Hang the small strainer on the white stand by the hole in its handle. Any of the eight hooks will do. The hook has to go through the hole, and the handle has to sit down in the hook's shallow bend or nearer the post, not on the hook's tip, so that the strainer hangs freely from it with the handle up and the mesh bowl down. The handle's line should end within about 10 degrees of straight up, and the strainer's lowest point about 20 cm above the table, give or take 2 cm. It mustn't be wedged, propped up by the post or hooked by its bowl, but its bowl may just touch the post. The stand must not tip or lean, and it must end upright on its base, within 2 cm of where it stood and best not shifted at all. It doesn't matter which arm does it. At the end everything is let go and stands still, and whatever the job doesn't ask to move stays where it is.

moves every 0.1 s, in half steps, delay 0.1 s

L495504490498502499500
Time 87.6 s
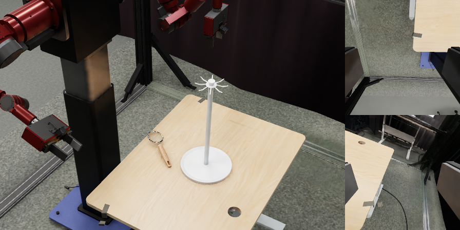C539 R418787552580536453464467413077e303755621 L547788731500600502448502414078e510766755

L490510481
L476522460494506498500
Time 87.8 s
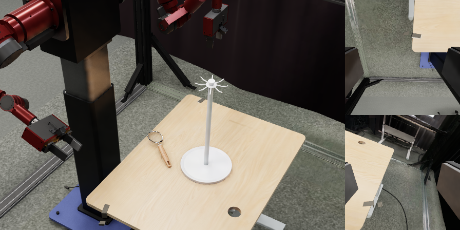C539 R418787552581536453464467413077e303755621 L547788730500600502448502415078e509767754

L467532437491510497500
L454542420487512495500
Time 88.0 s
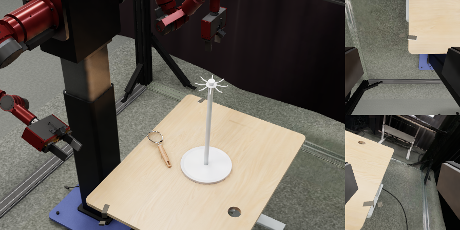C539 R418787552581536453464467413077e303755621 L544791724502600499445500416078e506769753

L446548408485514495500
L443550405487516495500
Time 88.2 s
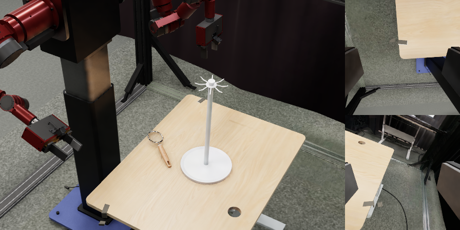C539 R418787552581536453464467413077e303755621 L541794718504600495443498418078e503771752

L443550405487516495500
L443552405487514495500e438524482
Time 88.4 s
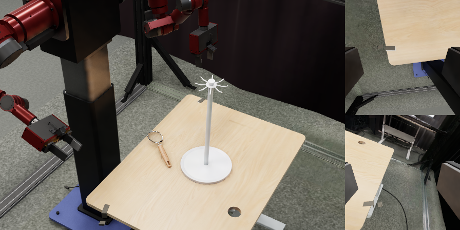C539 R418787552581536453464467413077e303755621 L535799707506599489438495422078e497774750

L443552405487514495500e440520483
L441550404484516496500
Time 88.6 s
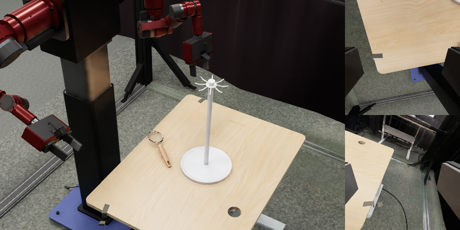C539 R418787552581536453464467413077e303755621 L528806694508598482433492427078e490777748

L444550408487516495500
L444550408487514495500
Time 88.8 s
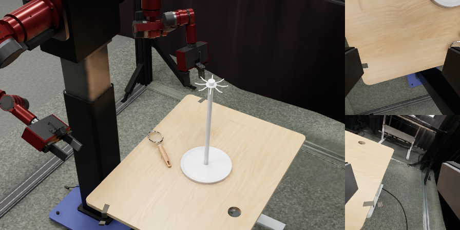C539 R418787552581536453464467413077e303755621 L523811683509596475428489431078e485779747

L443550405487514495500
L443550410487514495500
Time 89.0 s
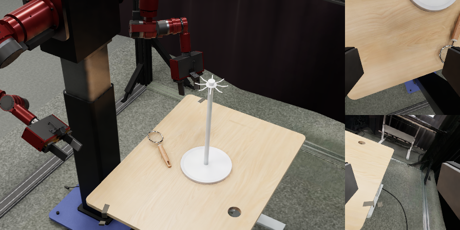C539 R418787552581536453464467413077e303755621 L517816672510595469424487436078e481779746

L444550408487514495500
L445550410487514495500
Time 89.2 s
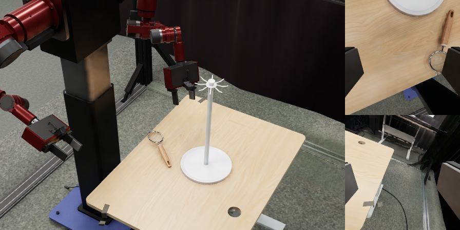C539 R418787552581536453464467413077e303755621 L511821662510592463421485441078e478780745

L446548408487516495500
L446548408487514493500
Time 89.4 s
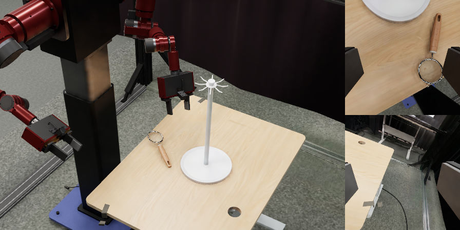C539 R418787552581536453464467413077e303755621 L505827651510590458417484447078e476779742

L446546406487514493500
L452542419489514496500
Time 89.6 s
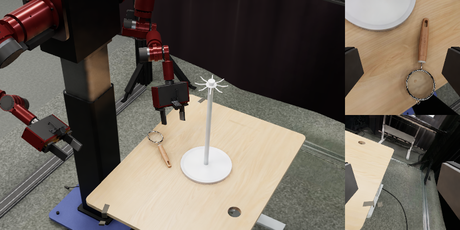C539 R418787552581536453464467413077e303755621 L501830644510588453415483450078e474779740

L460534433491510497500
L473524456494506498500
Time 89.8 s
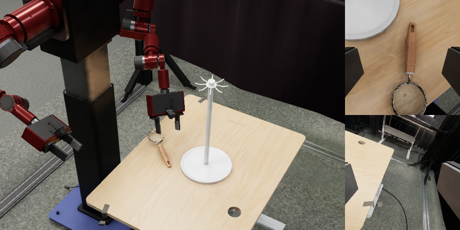C539 R418787552581536453464467413077e303755621 L495836633509585448411483457078e473777735

L484514473496504499500
L494506487
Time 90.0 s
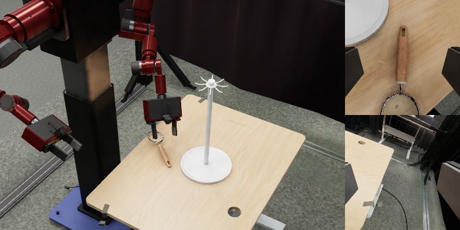C539 R418787552581536453464467413077e303755621 L493838628508584446410483459078e472775733

hold
hold
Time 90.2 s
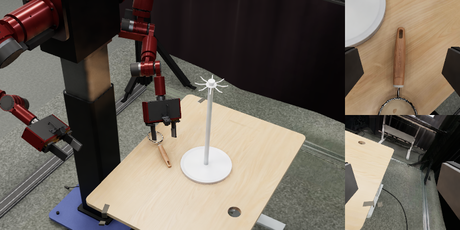C539 R418787552581536453464467413077e303755621 L492839627508584446410483460078e472775732

hold
L500510500500500500460
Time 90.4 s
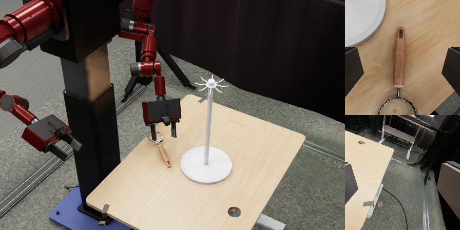C539 R418787552581536453464467413077e303755621 L492839627508584446410483460078e472775732

L498518499502502501460
L498538499504504501475
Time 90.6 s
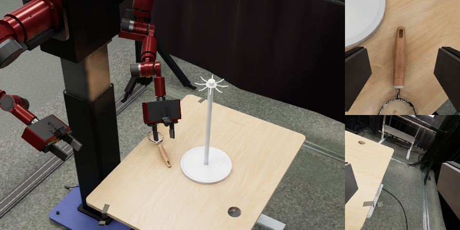C539 R418787552581536453464467413077e303755621 L492840627508584446410483460052e473775732

L499554497504506501494
L499556496504504501500
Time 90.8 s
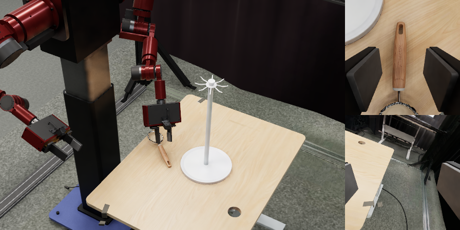C539 R418787552581536453464467413077e303755621 L492845627506584447409482461040e474774730

L501554492504504499500
L502540488
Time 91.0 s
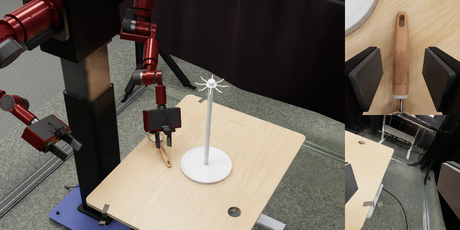C539 R418787552581536453464467413077e303755621 L491851627505585448409483463039e475772727

L503526486
L503520486
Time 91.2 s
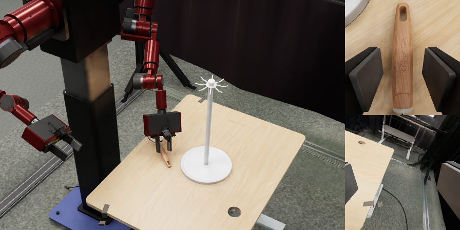C539 R418787552581536453464467413077e303755621 L492855625505585448409483463038e476768723

L501514490
L500506494
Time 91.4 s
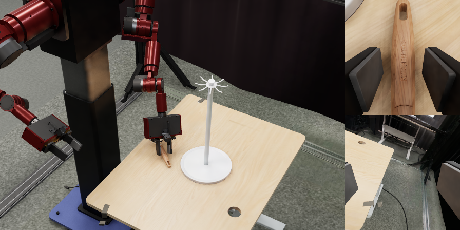C539 R418787552581536453464467413077e303755621 L492857624505585448409483463038e477765720

hold
hold
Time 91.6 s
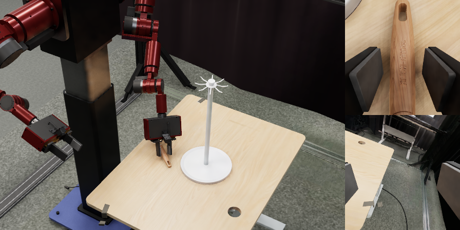C539 R418787552581536453464467413077e303755621 L492858623505585448409483463038e478764718

hold
L500500500500500500462
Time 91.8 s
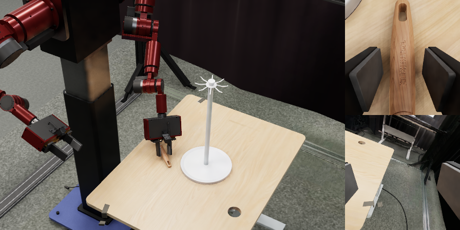C539 R418787552581536453464467413077e303755621 L492858623505585448409483463038e478764718

L500500500500500500462
L500500500500500500478
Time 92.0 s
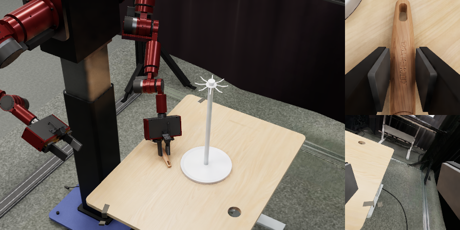C539 R418787552581536453464467413077e303755621 L492858623505585448409483463023e478764718

L500500500500500500478
L500500500500500500478
L500488500
L500476500
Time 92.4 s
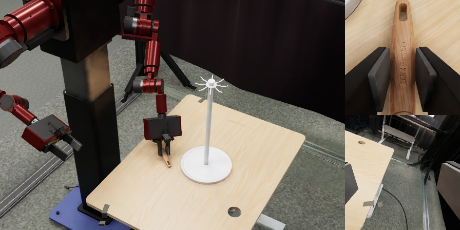C539 R418787552581536453464467413077e303755621 L492857623505586448409484463022e477764719

L503452503494500500490
L509430503489502500490
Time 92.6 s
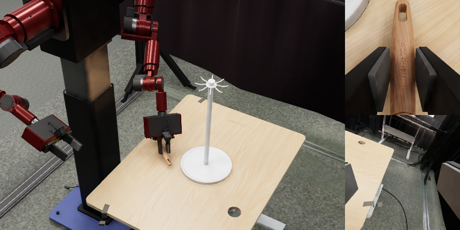C539 R418787552581536453464467413077e303755621 L492853623506585448408483463022e476767722

L521416512474506497490e509556588
L534402517460510492490e520558609
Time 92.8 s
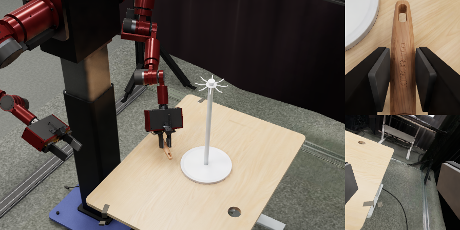C539 R418787552581536453464467413077e303755621 L494844623505581442408481466022e476772729

L543412528454514492490
L546414525448514492490
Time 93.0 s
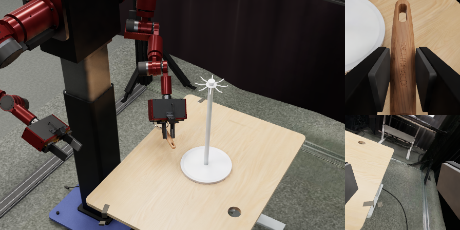C539 R418787552581536453464467413077e303755621 L498833624504570429406479474022e479778741

L551420531451514489490
L551418531449514488490
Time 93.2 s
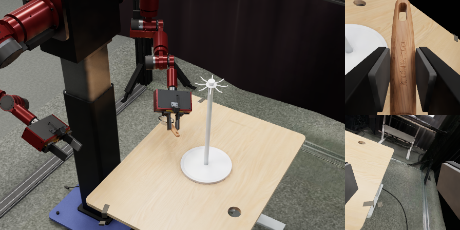C539 R418787552581536453464467413077e303755621 L502823626502553415404477483022e484780752

L553418530449514488490e594474576
L552418527451514489490
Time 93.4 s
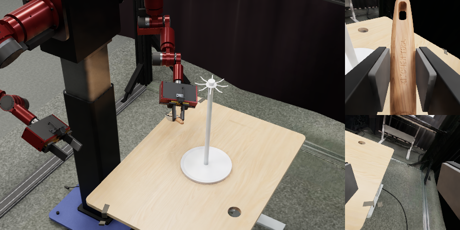C539 R418787552581536453464467413077e303755621 L507813629499534406403478493022e493779761

L554416526451514489490
L551422529452516487490
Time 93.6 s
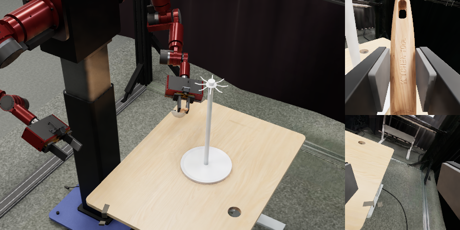C539 R418787552581536453464467413077e303755621 L512803631494514401402481503022e505773765

L552422527452514487490
L551416523452514487490
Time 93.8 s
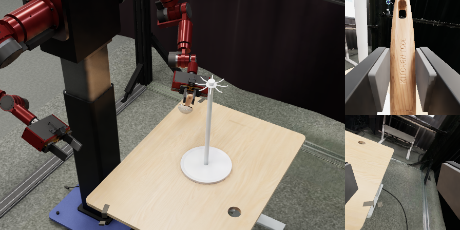C539 R418787552581536453464467413077e303755621 L516795633490499400402484510022e513768765

L541430517458512491490
L534436512462510493490e490492433
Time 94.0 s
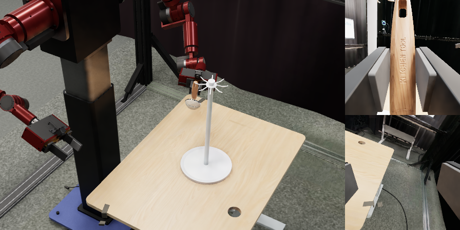C539 R418787552581536453464467413077e303755621 L523784637483477404402493519022e515765760

L523460506477506494490e483500447
L515476501486502497490
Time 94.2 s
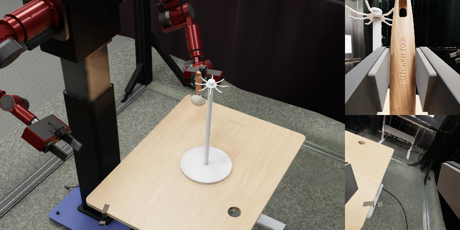C539 R418787552581536453464467413077e303755621 L526778638479466408403498523022e515764753

L506488500494502500490
hold
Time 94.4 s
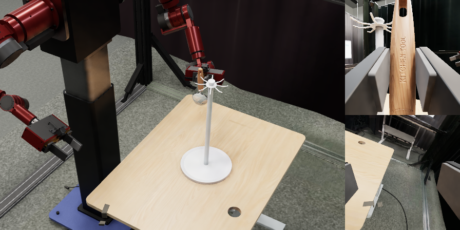C539 R418787552581536453464467413077e303755621 L527776639478462410403500524022e514763750

hold
hold
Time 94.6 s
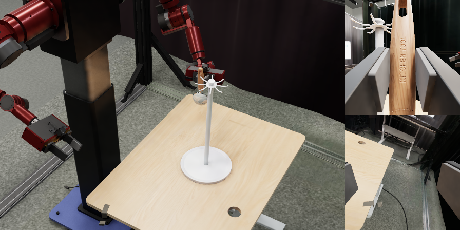C539 R418787552581536453464467413077e303755621 L527776639478462410403500524022e514763749

hold
L499500497500494500490
L498498495500488500490
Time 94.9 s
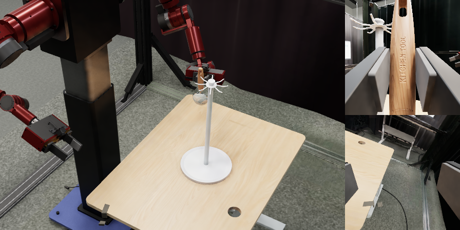C539 R418787552581536453464467413077e303755621 L527776638479462410403500523022e514764750

L492496493498478499490
L490494488496468501490e431560537
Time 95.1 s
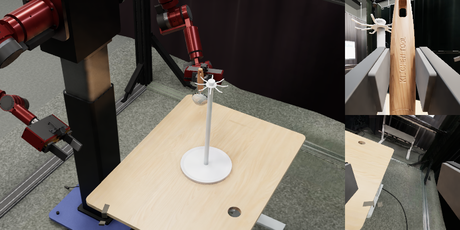C539 R418787552581536453464467413077e303755621 L527775637484462409401501517022e511766753

L486494486495462502490e401570526
L486494485495456502490
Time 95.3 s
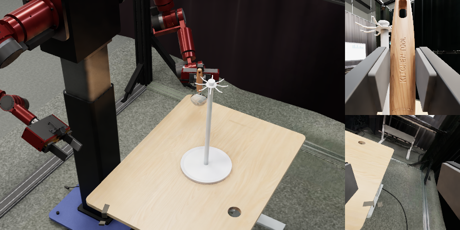C539 R418787552581536453464467413077e303755621 L526775635496461408400502504022e504772757

L483490483495456502490
L483490481495454502490
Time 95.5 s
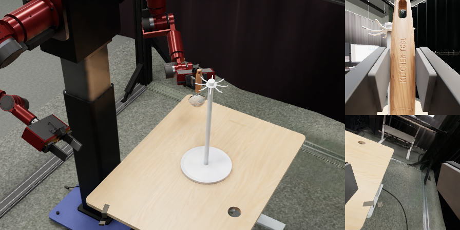C539 R418787552581536453464467413077e303755621 L525774634508460409400502491022e495778757

L483490481495454502490
L483490481494454504490
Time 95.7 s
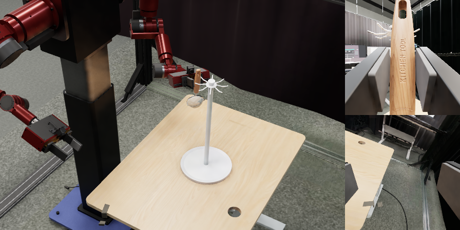C539 R418787552581536453464467413077e303755621 L523773632527458413405502469022e478782753

L486490480495460502490
L489492477495464502490
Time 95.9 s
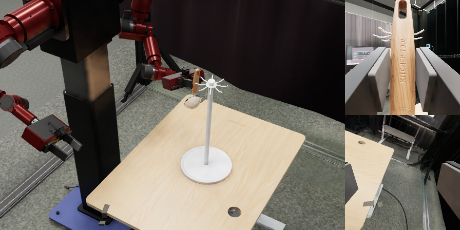C539 R418787552581536453464467413077e303755621 L522772630538457418410502457022e468782748

L502494477497480503490
L509498476499494504490
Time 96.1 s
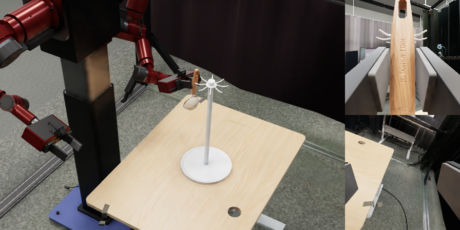C539 R418787552581536453464467413077e303755621 L521771627550456426417500444022e460779739

L509498486
L502498494
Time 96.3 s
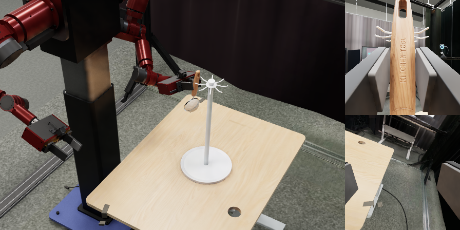C539 R418787552581536453464467413077e303755621 L522771625552456427418499443022e460777736

hold
hold
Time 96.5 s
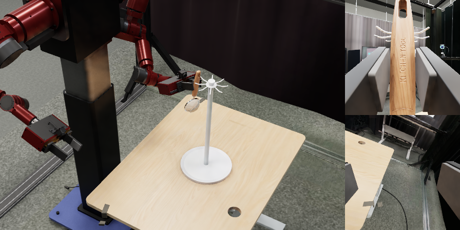C539 R418787552581536453464467413077e303755621 L522771625552456427418499442022e461777735

hold
L503500497502498501490
L505498491504496501490
L509496486504496501490
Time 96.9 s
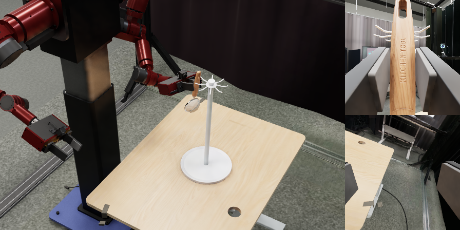C539 R418787552581536453464467413077e303755621 L523771624553457427419500442022e460777735

L511498483504496501490
L512500483
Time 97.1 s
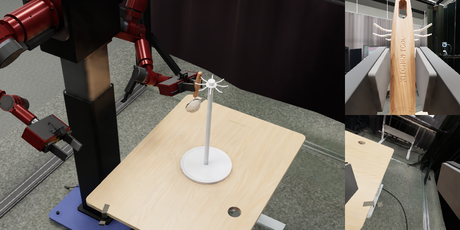C539 R418787552581536453464467413077e303755621 L523771623554458427419500441022e460776734

L512500483e533494486
L512502483e539492486
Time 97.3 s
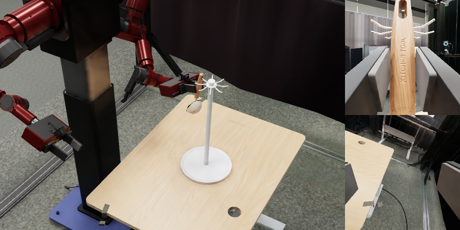C539 R418787552581536453464467413077e303755621 L525771621555459427420500440022e462775731

L511504483
L509506486
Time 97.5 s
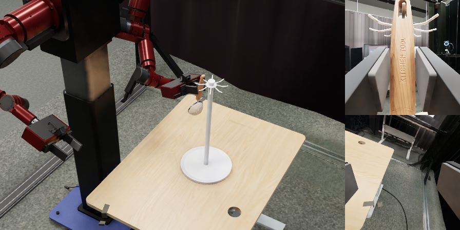C539 R418787552581536453464467413077e303755621 L526771619555459427420500440022e465774730

L507508492
L504504495
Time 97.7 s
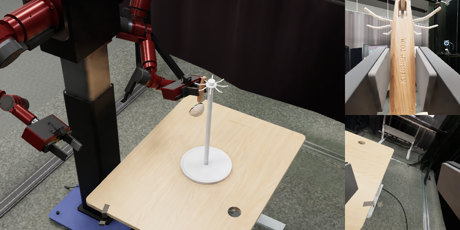C539 R418787552581536453464467413077e303755621 L527772618555459427420501440022e468773728

hold
hold
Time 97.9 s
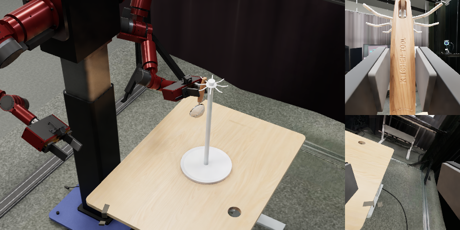C539 R418787552581536453464467413077e303755621 L527773618555459427420501440022e468772728

hold
hold
L500500500500500500531
